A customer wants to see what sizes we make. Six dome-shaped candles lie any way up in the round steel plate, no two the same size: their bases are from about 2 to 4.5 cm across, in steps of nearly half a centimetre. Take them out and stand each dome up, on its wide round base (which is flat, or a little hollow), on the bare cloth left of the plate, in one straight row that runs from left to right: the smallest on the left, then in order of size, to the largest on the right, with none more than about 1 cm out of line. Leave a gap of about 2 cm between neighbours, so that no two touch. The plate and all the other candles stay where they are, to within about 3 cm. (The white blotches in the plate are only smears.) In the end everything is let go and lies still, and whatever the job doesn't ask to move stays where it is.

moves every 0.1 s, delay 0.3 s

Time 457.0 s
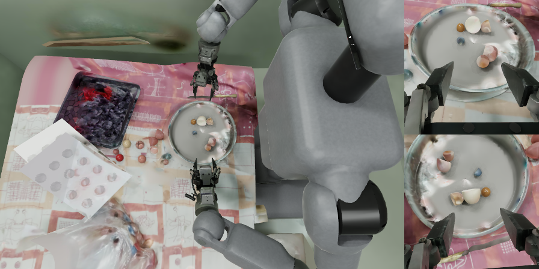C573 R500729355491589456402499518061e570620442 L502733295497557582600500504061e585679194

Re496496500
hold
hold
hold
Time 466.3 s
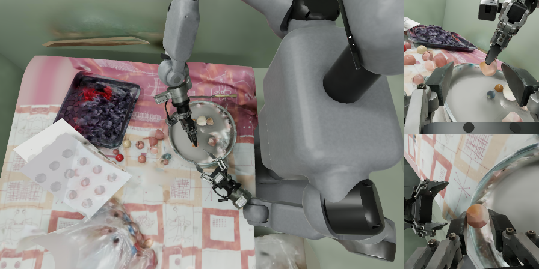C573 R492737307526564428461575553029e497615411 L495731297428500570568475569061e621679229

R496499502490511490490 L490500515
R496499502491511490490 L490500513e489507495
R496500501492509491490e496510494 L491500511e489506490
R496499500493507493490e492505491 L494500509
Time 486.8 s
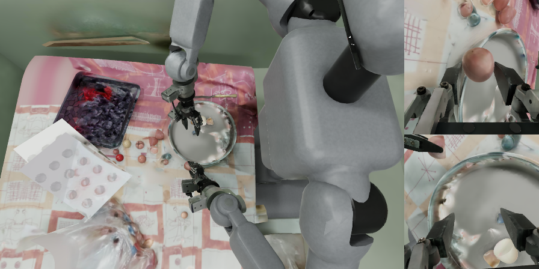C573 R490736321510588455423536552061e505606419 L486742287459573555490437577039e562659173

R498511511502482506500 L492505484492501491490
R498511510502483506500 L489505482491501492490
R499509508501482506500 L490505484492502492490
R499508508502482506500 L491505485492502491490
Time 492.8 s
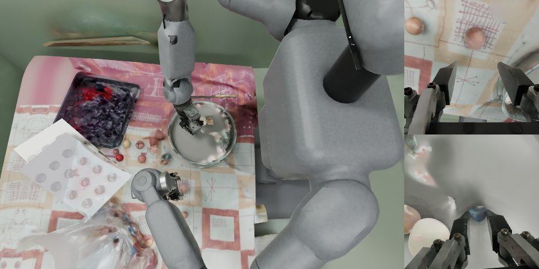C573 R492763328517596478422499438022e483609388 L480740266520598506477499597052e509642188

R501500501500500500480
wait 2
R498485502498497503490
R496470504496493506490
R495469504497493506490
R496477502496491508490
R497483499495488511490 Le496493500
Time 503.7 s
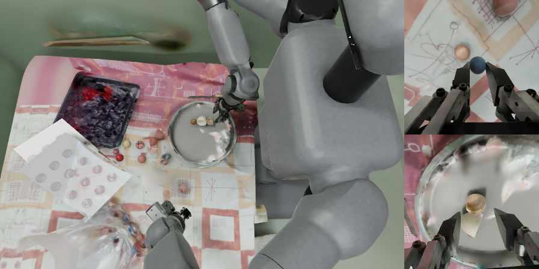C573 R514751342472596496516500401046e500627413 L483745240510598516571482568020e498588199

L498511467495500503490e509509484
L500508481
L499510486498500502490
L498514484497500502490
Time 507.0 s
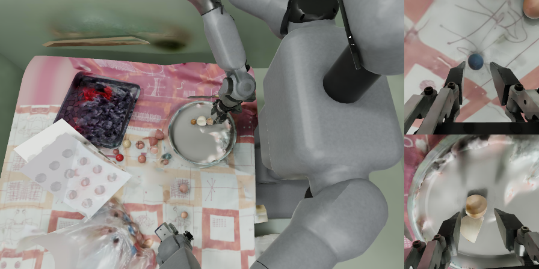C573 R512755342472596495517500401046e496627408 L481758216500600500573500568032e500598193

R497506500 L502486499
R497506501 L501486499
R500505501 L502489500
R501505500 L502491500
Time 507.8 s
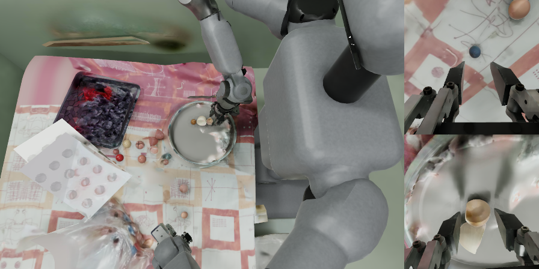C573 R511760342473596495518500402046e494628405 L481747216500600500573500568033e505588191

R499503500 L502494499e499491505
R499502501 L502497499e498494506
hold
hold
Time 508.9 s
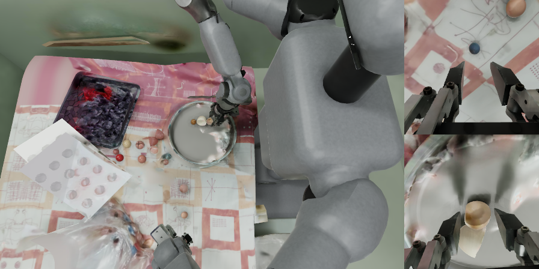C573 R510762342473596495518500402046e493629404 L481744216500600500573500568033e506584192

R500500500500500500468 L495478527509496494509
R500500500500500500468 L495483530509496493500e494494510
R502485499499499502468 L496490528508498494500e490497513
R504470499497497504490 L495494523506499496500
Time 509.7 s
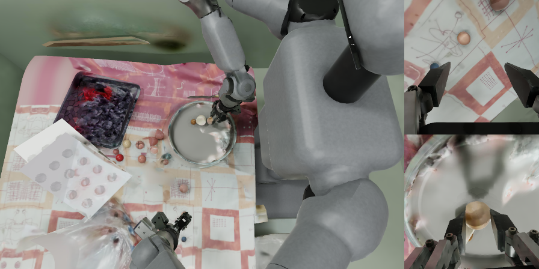C573 R511754341470595491521498402032e494625406 L482732236517596524565471570068e505580196

R497480493495495506490 L498498521505499496500e487502515
R492487490495495507490 L497499521505499496500
R482486479492492512490e511504511 L499499528507497494500
R482490476491491512490e513508512 L498499535509497494500
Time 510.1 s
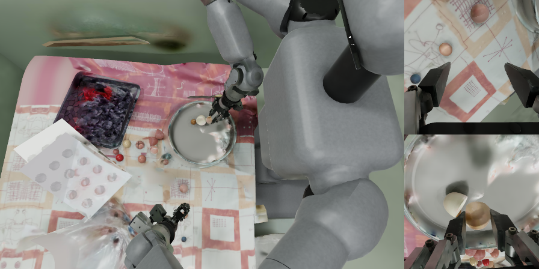C573 R510745337461590481530493405032e498621412 L482730245522592532561462569068e502581198

R482495477491492511490 L498499536509497494500
R479496475492491511490 L499500535508497493500e486515513
R479497474492491511490e504513501 L498499536508497493500e485515515
R479496473491491512490e506516503 L498499535509498493500
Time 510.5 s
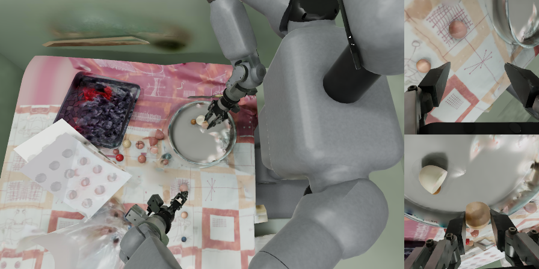C573 R503739328451580465543488411032e501622415 L482729257528586543555449567068e497585202

R479497476491491513490 L498499534509497493500
R481497478491491513490 L498500535508497493500
R484497480491490513490 L498499536509497494500
R487497485491490513490e509514505 L498498536510497493500
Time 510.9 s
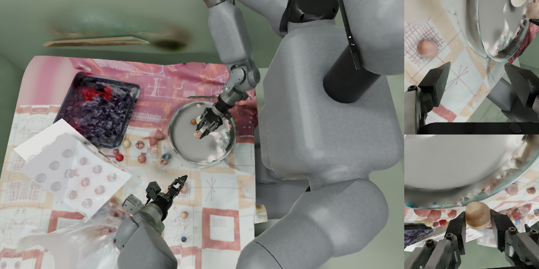C573 R495736316444565448558485420032e502627415 L481728272535576555546436561068e492592206

R488498489492490513490e511515507 L499497535509497493500e489520514
R491500498496496507490 L500498535509497493500e489520516
R495502502 L502499535509497493500
L505506530506497495500
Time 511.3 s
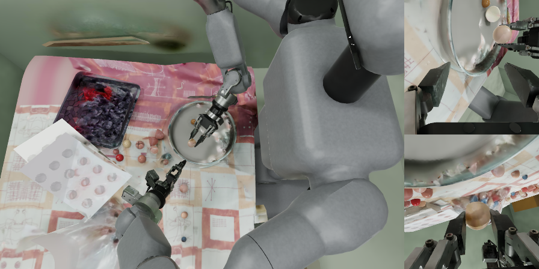C573 R489734307444545431572487432032e503632414 L481727287539564566536423554068e488601210

L507508524504499497500
L507508519503499498500
Re506502505 L503505511
Re506502505 L504505508
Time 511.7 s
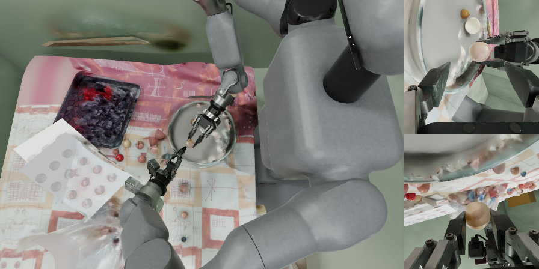C573 R488734307443541429574488434032e504634415 L483728300541553574527415546068e485608215

L503506509501500500500
L505505510e497507509
L504505508e497505507
L503504505
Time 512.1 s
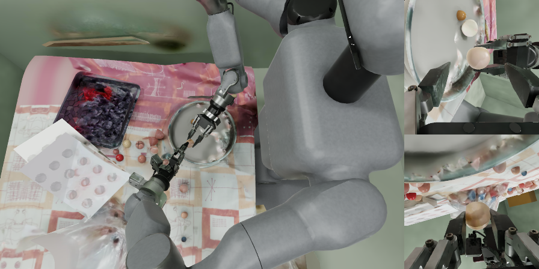C573 R488734307443541429574488434032e505634417 L485730304541551575525414545068e484612216

L503505504500500499500
L503504505
L502503505
L501503505
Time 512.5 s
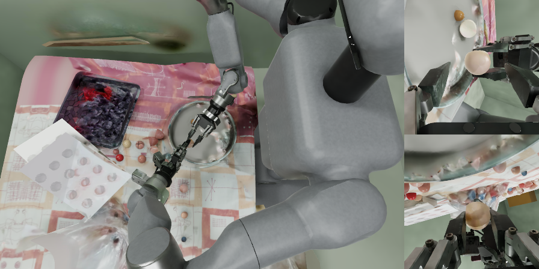C573 R487734307443541429574488434032e506634417 L486732307542551576525414544068e483613219

L501502504
L500501502
hold
hold
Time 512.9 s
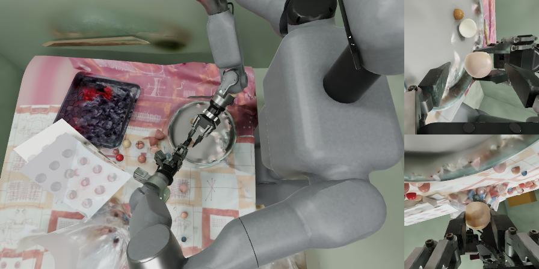C573 R487734307443541429574488434032e506634417 L487733309542550576524413544068e483615220

L500500501501500500460
L500500501501500500460
L499500500500500500460
L499500500500500500460
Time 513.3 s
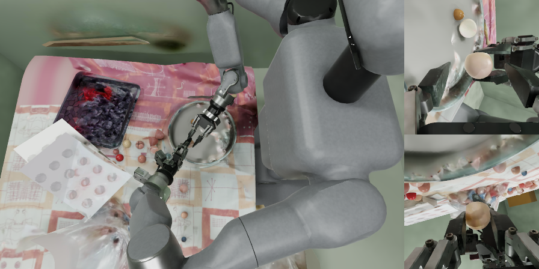C573 R487734307443541429574488434032e506634417 L487733309542550576524413544064e483615220

L499500500500499500466
L499500500500499500466
L499500500500500500466
hold
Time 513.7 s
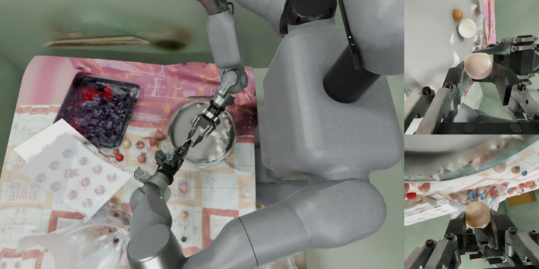C573 R487734307443541429574488434032e506634417 L487733309542550576524413543035e483615220

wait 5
R501500500500500500526
R500500500500500500526
R500500499500500500523
R500500500500500500509
hold
hold
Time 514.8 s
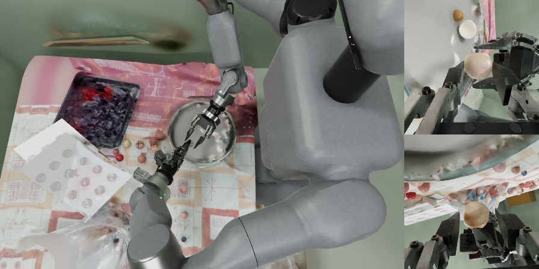C573 R487734307443541429574488434052e506634417 L487733309542550576524413543034e483616220

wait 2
R508495510501498500500
R516489520502496500500
R518493529505494501500 L496497489494500506490
R515497531507492502500 L491495478488500511490
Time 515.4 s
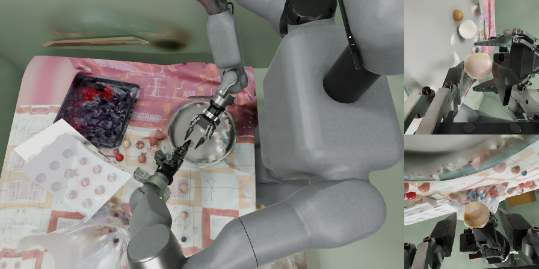C573 R488733307444541428575488435056e506633418 L487733309542550576524413543034e483615219

R509507532508491502500 L492497472487499513490
R505513532508491502500e524482518 L498504471487499512490
R503517534507492502500e525488517 L503509468488500510490
R501517535506494502500 L501510467489500509490e510486482
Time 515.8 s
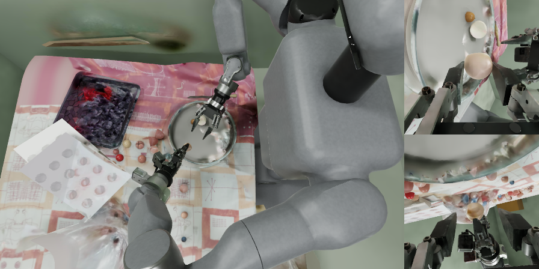C573 R496732317451545425582493443056e513624425 L484732304535562570533422553034e484607217

R503517533506494502500 L500512465490500508490e511492479
R504517533505494502500 L500510468492500507490
R504518533505494502500e519497510 L499510468492500507490
R504519533506493502500e521498511 L499512465491499507490
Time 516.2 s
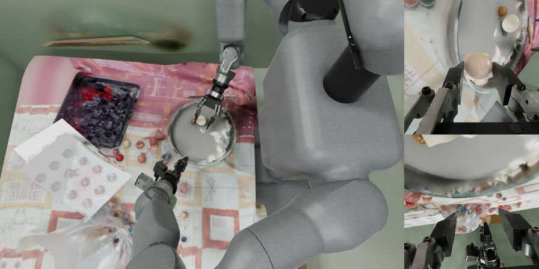C573 R499738329460551424588500453056e521619430 L483737290524578558544438565034e488597212

R503518533507493502500 L499512465492499507490e509496485
R504518533507492502500 L500512466492500507490e510498483
R501519521509489502500 L499513466491499508490
R498521510511487503500 L499512467491500508490
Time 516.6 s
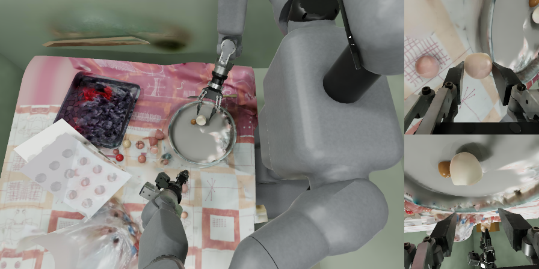C573 R502745341467556424593505463056e526617433 L482741277515587548550452572034e491594208

R496510500506491503500e493500496 L501513466490500508490
R496502499501497501500e502501501 L500513466489499509490e505501491
R498500501 L502508481494500505490e504502492
L502511488494500506490
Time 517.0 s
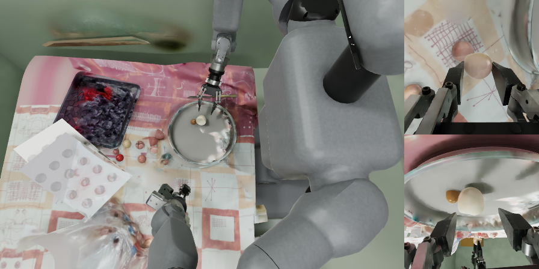C573 R503753349476564427597511479056e524616432 L481746263504593536554468577034e493593203

L499516486491500509490
L506515488491500506490
L505514494494500503490
L502513499497500502490
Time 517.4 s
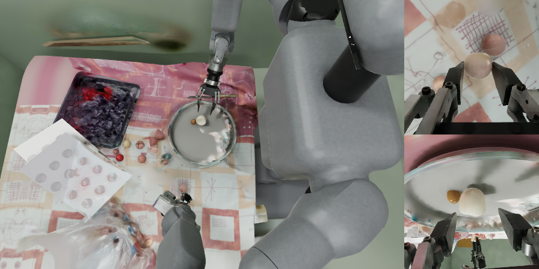C573 R503753349477564427597512480056e524617433 L479751255492597524557485581034e494595202

L500512500498500502490e497514501
L499509499498500502490
L499508500498499502490
L499507500
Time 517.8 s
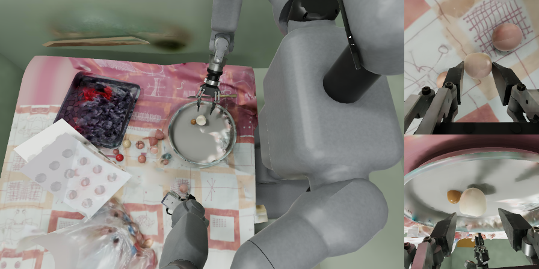C573 R503753349477564427597512480056e525617433 L481756253487598517557494582034e491599205

L500506500499500501490
L498506499498500502490
L499506500
L500504500
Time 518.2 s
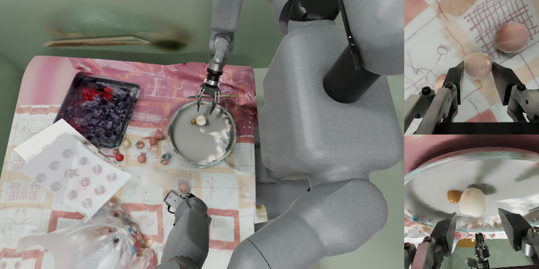C573 R503753349477564427597512480056e525617433 L481759253485598514557497582034e490603206

L499502499
L498501499
hold
hold
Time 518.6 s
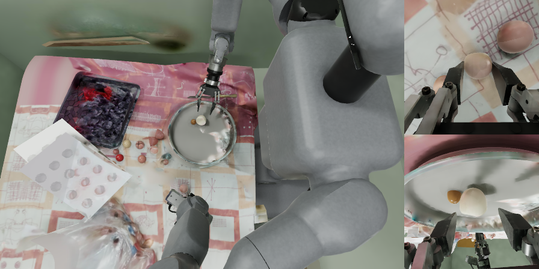C573 R503753349477564427597512480056e525616433 L481761253483598513557499582034e489604207

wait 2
R500493500506503498500 L500500500500500500514
R500485499512505496500 L500500500500500500513
R499481493510505497500 L501485499500500500511
R497485492509504498500 L502470499
R499491495508504498500 L502467498
R498492494506503498500 L502471498
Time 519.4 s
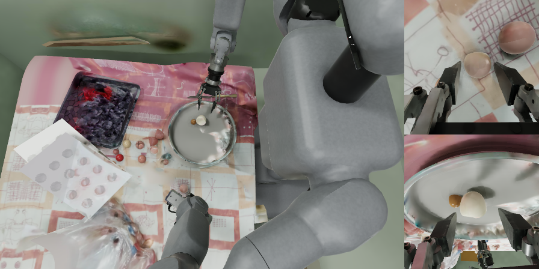C573 R503751350477573436597510477056e529612435 L480760252483598513557499582044e489603207

R499496496506503498500 L502475498e514481486
R499497496505502499500 L502479498e513485486
R500496495504501499500 L501483500
R499497497503500499500 L500486501
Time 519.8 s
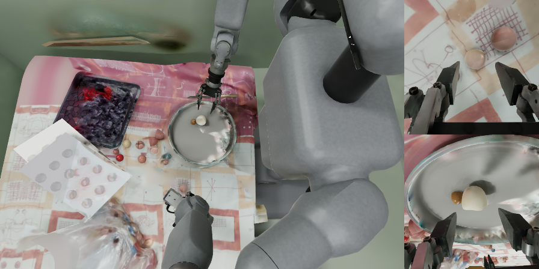C573 R503749349476581447595510472056e532608436 L480748252483598513557499582046e493593204

R498497497502500500500 L501489500
R498498498 L502493499
R498500496503501500500 L502497499
R497503497504501499500 L502499498
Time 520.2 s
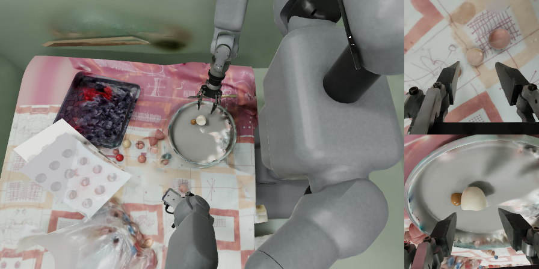C573 R503748349477585452595509470056e530607435 L480742252483598513557499582046e497589201

R499504494504500499500 L502500499
R499505495504501499500 L502500499
R500504494504501498500 L502500499
R500503495503500499500 L502500499
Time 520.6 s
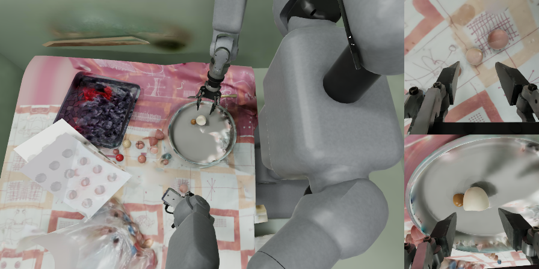C573 R502749348476587456594510469056e527608434 L480741252483598513557499582046e497587200

R500501496 L501500499
R502500498 L501500499
hold
hold
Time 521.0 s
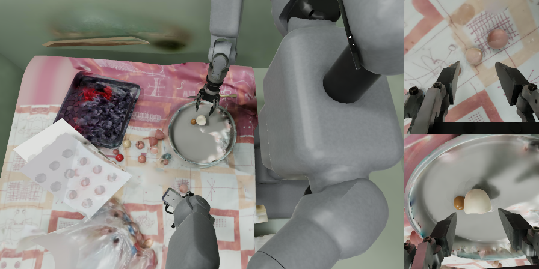C573 R502750347477589461594510468056e522609431 L481741252483598513557499582046e497587200

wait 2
R498508497499500499500
R495515494498500497500
R494516495498500497500
R496509497
R499508498
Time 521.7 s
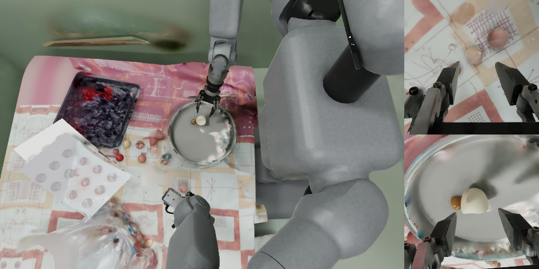C573 R502752346478589460594508468056e520610430 L481741252483598513557499582046e497587200

R499508496
R498508497
R498507497
R498507497
